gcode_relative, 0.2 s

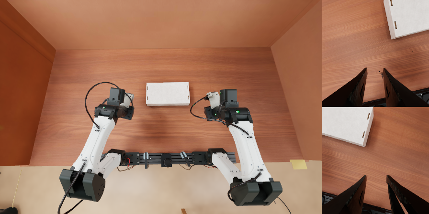R 241 -232 149, 34 10 -94, 27 -96 0, 43. L 251 203 128, 29 -9 -95, -27 -96 1, 34. Camera 39 25 878, 30 0 -95, -1 -100 0

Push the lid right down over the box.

T1 G91 G1 X0.0 Y0.0 Z0.0 A0.0 B0.0 C0.0 S43.0
T2 G91 G1 X-7.6 Y11.0 Z1.8 A0.3 B0.4 C1.0 S39.7
